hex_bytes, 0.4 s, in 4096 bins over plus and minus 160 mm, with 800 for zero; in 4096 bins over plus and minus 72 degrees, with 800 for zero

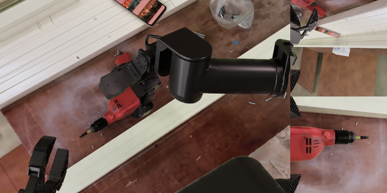R -55 1064 225, -35 91 -22, -55 -1 84, 89. L -191 872 83, 22 22 95, -17 -95 26, 71. Camera 1114, 0 98 21, 100 0 0

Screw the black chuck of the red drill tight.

7C87F69118018047F7883800800800800800800550
